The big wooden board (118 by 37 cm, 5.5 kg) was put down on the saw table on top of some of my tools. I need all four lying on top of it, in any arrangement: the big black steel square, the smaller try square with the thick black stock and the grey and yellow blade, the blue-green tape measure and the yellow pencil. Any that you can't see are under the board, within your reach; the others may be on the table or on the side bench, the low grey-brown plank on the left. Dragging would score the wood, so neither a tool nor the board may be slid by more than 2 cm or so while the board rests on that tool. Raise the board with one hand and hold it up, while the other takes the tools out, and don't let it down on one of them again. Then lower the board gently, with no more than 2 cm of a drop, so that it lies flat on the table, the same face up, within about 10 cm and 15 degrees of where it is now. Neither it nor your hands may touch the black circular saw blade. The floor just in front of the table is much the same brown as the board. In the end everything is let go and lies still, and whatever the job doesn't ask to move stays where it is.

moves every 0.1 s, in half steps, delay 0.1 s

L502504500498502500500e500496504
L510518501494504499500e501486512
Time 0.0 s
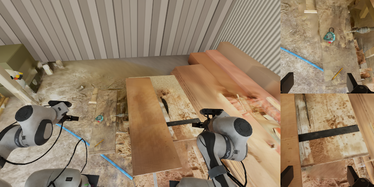C548 R604683345505588548600497495089e578638196 L382686356501589545600501495088e392638206

L520538500486510498500e503470526
L536562498475516495500e506452546
L552584496467522490500e506432570
L568604492456528485500e509416594
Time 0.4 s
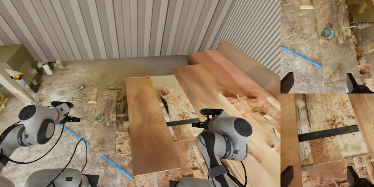C548 R604683345505588548600497495089e578638196 L385692355504592540600500491088e392635209

L579622486449532482500e510404618
L590632477445536476500e511398642
L601638468440538473500e512398664
L612640456437540465500e512404686
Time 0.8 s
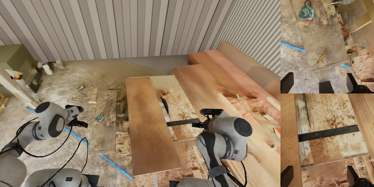C548 R604683345505588548600497495089e578638196 L396710351517597517597487477088e393624222

L621636447437540459500e511412706
L630632440438540451500e509428725
L637624431439538445500e506446737
L644614424440534439500e506468747
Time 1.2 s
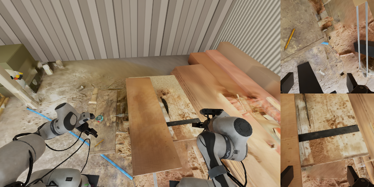C548 R604683345505588548600497495089e578638196 L412729342533594488588465468088e394614242

L649600420443528432500e502490752
L653586419447520428500e500514750
L654570421451512425500e495536744
L652556425453506427500e494558732
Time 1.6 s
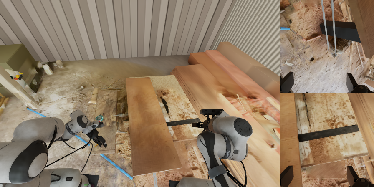C548 R604683345505588548600497495089e578638196 L433746327554572458567432470088e395610273

L649542432457500429500e492574719
L642530441463492430500e490588701
L633520452468486433500e488598681
L620512461471480441500e487602659
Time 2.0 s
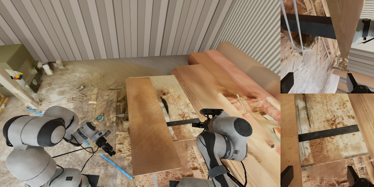C548 R604683345505588548600497495089e578638196 L456754312574536444537408489088e395619305

L607506471475478447500e486600635
L592500481478478454500e485594613
L577496491483478462500e487584590
L562494499486482469500e486568568
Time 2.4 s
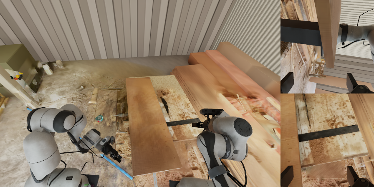C548 R604683345505588548600497495089e578638196 L471756305585511448515401503088e394631323

L545492505491486479500e489548546
L527492511496490484500e491530527
L518490514499492490500
L512488515499494492500
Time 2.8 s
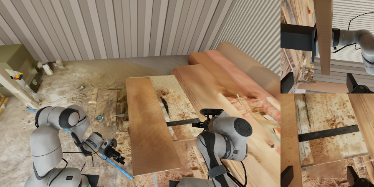C548 R604683345505588548600497495089e578638196 L476757303588502452506401508088e393638330

L510488513499496494500
L509488511499496494500
L509490509
L507494505
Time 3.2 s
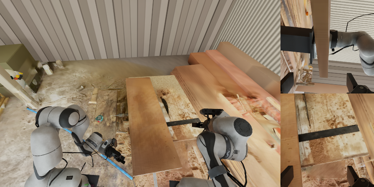C548 R604683345505588548600497495089e578638196 L477756305589499454504400508088e393639331

L504498502
hold
hold
hold
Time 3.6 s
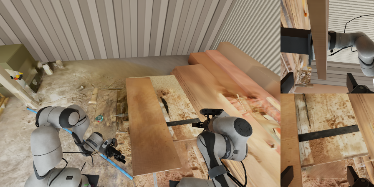C548 R604683345505588548600497495089e578638196 L478755305589498455502400509088e393639331

hold
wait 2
R518510502494494501500 L517500490
R537522504490486501500 L536500480
R563536506482476502500 L557502469
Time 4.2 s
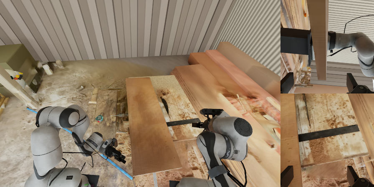C548 R604684345504588547600498496089e578637196 L479755305589498455502400509088e393639331

R582546510476470503500 L567506458502502500500
R580540512474470503500 L570512449
R570534516476472501500 L572516447502504504500
R548518514482480500500 L561518452502506504500
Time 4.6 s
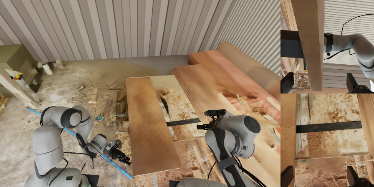C548 R613690345497591540600500508089e583631202 L489753301590495457499400510088e396641332

R529506511488488497500 L550518460503506506500
R517498506492492497500 L529518474503504506500
R510492501494494497500 L514518486503504506500
R508492497496496497500 L505518491505502505500
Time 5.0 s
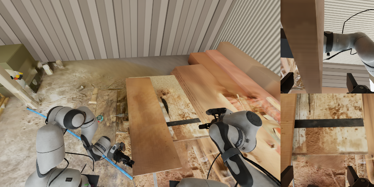C548 R617693347494593535599501513089e586626208 L496753296589494456498401510088e401642333

R508492497 L501518494505502505500
R506494499 L499518492503502506500
R504496500 L499518492503504506500
L501514492503504506500
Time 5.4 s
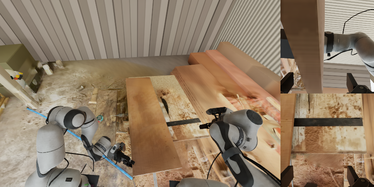C548 R618692346495594534599500515089e586626208 L496754296590495456499400510088e401642333

L501510494
L502506496
hold
hold
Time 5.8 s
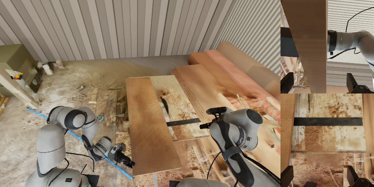C548 R618692346495594533599500515089e586625209 L497755295589497454501400508088e402643333

L497500504
L497500504
L496498502
hold
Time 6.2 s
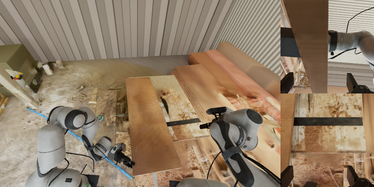C548 R618692346495594533599500515089e586625209 L497756295589497455501400508088e402643333

L498496498
L498496498
L498496498
L498496498
L498496498
L498496498
L498496498
L498496498
L498496498
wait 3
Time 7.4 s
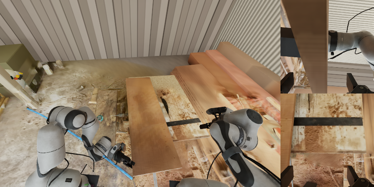C548 R618692346495594533599500515088e586625209 L496755296589498454501400508088e402642333

hold
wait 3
L500502500500500500460
L502502500500500500460
L502502500500500500460
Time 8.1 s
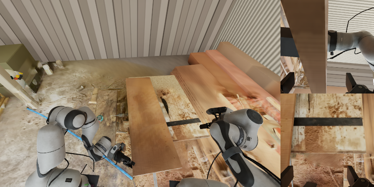C548 R618692346495594534599500515088e586626209 L496755296589497454501400508081e402642333

L502502500500500500460
L502502500500500500460
L502502500500500500460
L502502500500500500460
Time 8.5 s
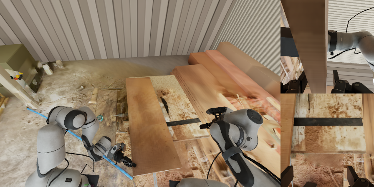C548 R618692346495594534599500515088e586626209 L496755295589497454501400508045e402642333

L502502500500500500465
L502498500500500498475
L502498500500500498475
L506476497497500494475
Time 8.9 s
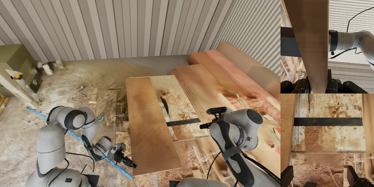C548 R618692346495594534599500515088e586626209 L496756295589498454502400508025e402642333

L509454493495500491490
L513436490494502487490
L517418488492502483490
L518406486491502479490
L520392483489504477490
L522382481489504475490
L524374481487504473490
L522366483487504473490
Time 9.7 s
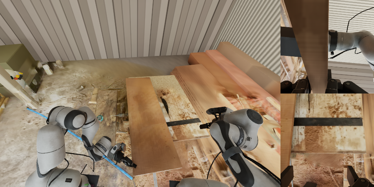C548 R618692346495594534599500515088e586626209 L497755295589498454502400509025e402641332

L520360483487504473490
L518350486487504473490
L515340488485502474490
L513328492485502474490
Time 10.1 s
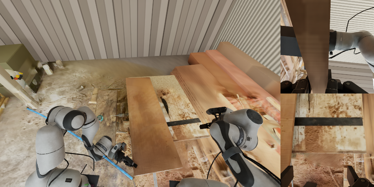C548 R618692346495594533599500515088e586626209 L498753295588498453503401510025e403639330

L509316495483502472490
L506304499483502472490
L504298503483502472490
L505292507481502472490
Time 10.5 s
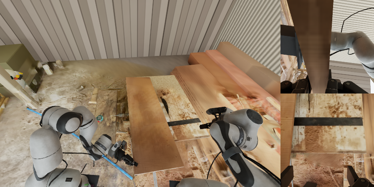C548 R618692346495594533599500515088e586626209 L499746296588497453503401512025e402633325

L503288512481502474490
L502286518481504474490
L501284522481504474490
L501284524481504474490
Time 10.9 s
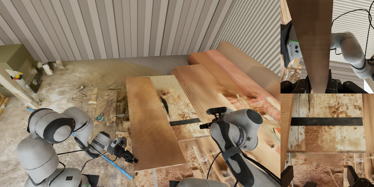C548 R618692346495594534599500515088e586626209 L499729299588494453502402518025e401622310

L501284528481504474490
L500284532481504474490
L500284534483504474490
L498284536483504474490
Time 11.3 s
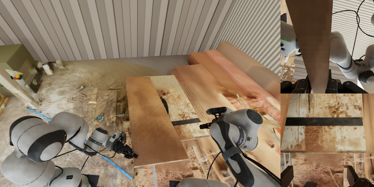C548 R618692346495594534599500515088e586626209 L498715301588491453502403522025e402614294

L499284538483504474490
L497282543483504472490
L493280545484504472490
L490278548484504472490
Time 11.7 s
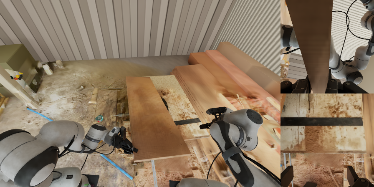C548 R618692346495594534599500515088e586626209 L498698306588489453502404528025e404611276

L488276550484504472490
L486274552486504471490
L484272554486504471490
L485272556486504471490
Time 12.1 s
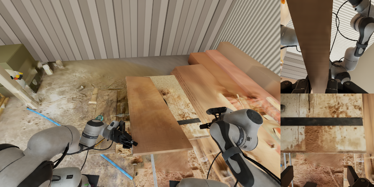C548 R618692346495594534599500515088e586626209 L497684311588486454503406533025e404611264

L483272558488504471490
L481272561488504471490
L479270561488504471490
L479270563488504471490
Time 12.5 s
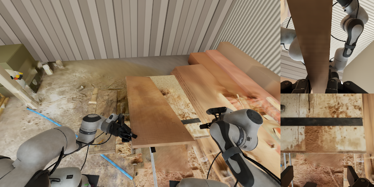C548 R618692346495594534599500515088e586626209 L497670316588484455503408538025e404611257

L478270565488504471490
L476270567490502471490
L474270570490502471490
L472272572490502471490
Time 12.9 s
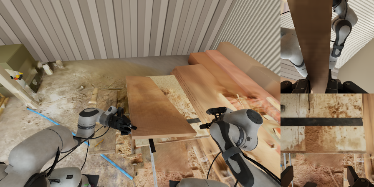C548 R618692346495594534599500515088e586626209 L496656323588482456503410543025e404612254

L471272574490502471490
L469272576491502473490
L467272578491502473490
L467274580491502473490
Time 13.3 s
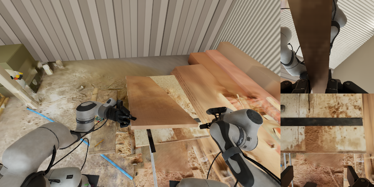C548 R618692346495594534599500515088e586626209 L495642330588480458502412547025e403611254

L468276582491502473490
L470276584491502473490
L468278586491500473490
L468278588491500473490
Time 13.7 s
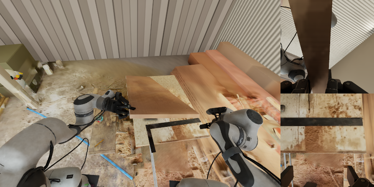C548 R618692346495594534599500515088e586626209 L494630337589477459502414552025e402611257

L467278593489500473490
L465280595489498473490
L463280597489498475490
L464282601489498475490
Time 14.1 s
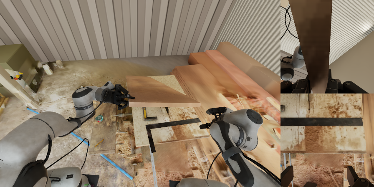C548 R618692346495594534599500515088e586626209 L493617346588475461501417556025e401610261

L462284603489498475490
L462288603489498475490
L460292606489496475490
L462304599489496475490
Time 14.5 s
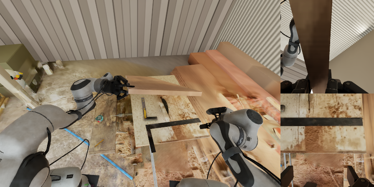C548 R618692346495594534599500515088e586626209 L492605354588473462501420560025e400610267

L461314593491496475490
L463330579493496475490
L464344571493494475490
L467356558495494474490
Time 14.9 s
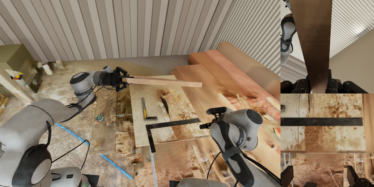C548 R618692346495594534599500515088e586626209 L491597361588471463501422563025e399610272

L468364552497494474490
L468370548497494474490
L468370548497494474490
L467372546497494474490
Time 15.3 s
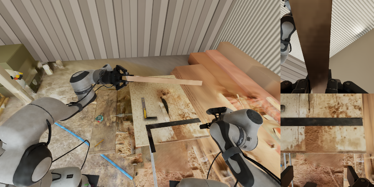C548 R618692346495594534599500515088e586626209 L491596362588471463501423563025e399610273

L467372546497494474490
L467372546497494474490
L467372546497494474490
R487510510500494500500 L467372546497494474490
R472518519498486498500 L467372546497494474490
R444538539496472497500 L467372546497494474490
R420554556493460495500 L467372546497494474490
R398572577489448491500 L467372546497494474490
R384584589487440490500 L467372546497494474490
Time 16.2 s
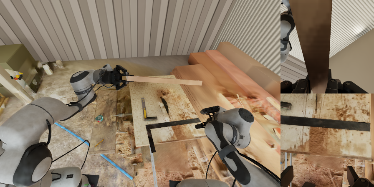C548 R610697351493594532596499526088e590623212 L491596362588471463501423564025e399610273

R375592598484436488500 L467372546497494474490
R373594602484434488500 L467372546497494474490
R376592606484434486500 L467372546497494474490
R378588611484432486500 L467372546497494474490
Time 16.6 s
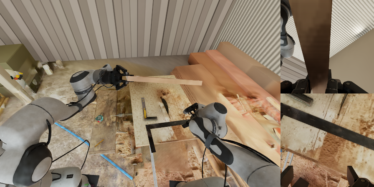C548 R591710362488596525584496554088e596616230 L491596362588471463501423564025e399610273

R379588613484432486500 L467372546497494474490
R379590617484432486500 L467372546497494474490
R377594618484434486500 L467372546497494474490
R375596620484434486500 L467372546497494474490
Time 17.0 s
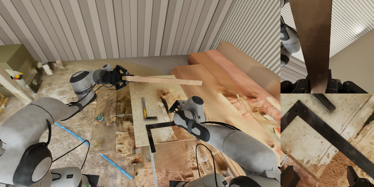C548 R572722374488598515562496578088e592610255 L491596362588471463501423564025e399610273

R373598620484432486480 L467372546497494474490
R369598620486432486480 L467372546497494474490
R369598619484432488482 L467372546497494474490
R367598613482432488491 L467372546497494474490
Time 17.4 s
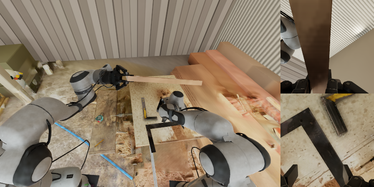C548 R554735388491599507534497594073e579613280 L491596362588471463501423564025e399610273

R383586599483438490500 L467372546497494474490
R398576587485446492500 L467372546497494474490
R424558568485456494500 L467372546497494474490
R442542551487462495500 L467372546497494474490
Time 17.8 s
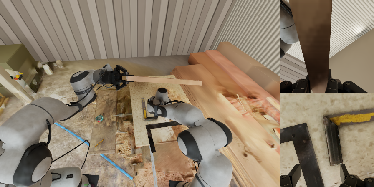C548 R538747401496600500506501600068e567623299 L491596362588471463501423564025e399610273

R451538542490472497500 L467372546497494474490
R454540536492480497500 L467372546497494474490
R465532524494486499500 L467372546497494474490
R476522515494490499500 L467372546497494474490
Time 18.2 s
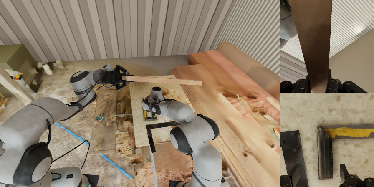C548 R532752406498600497496503600068e562629306 L491596362588471463501423564025e399610273

R485512508494492499500 L467372546497494474490
R491504505494492499500 L467372546497494474490
R490502501494492499500 L467372546497494474490
R492502499494492499500 L467372546497494474490
